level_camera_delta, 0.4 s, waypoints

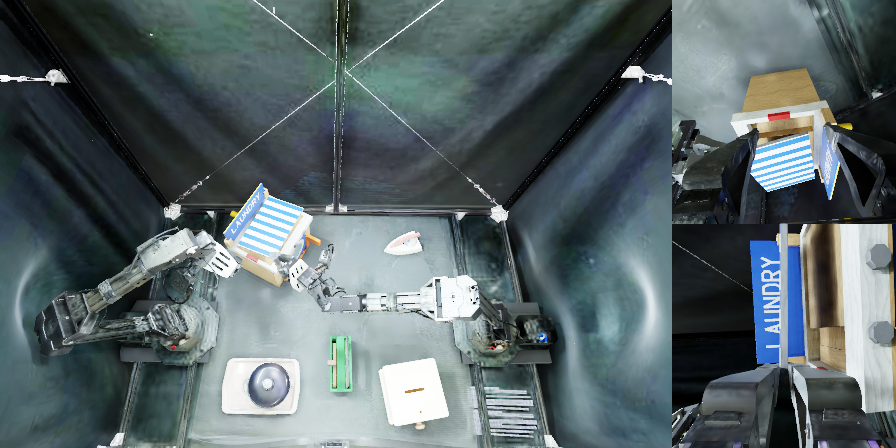R -164 1002 390, -71 13 69, 8 99 -10, 6. L -281 960 362, 9 98 16, -82 -1 57, 67. Camera 1231, 1 90 44, 100 -1 0

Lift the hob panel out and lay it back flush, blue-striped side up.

R499502498504499497494 L500500500500500500501
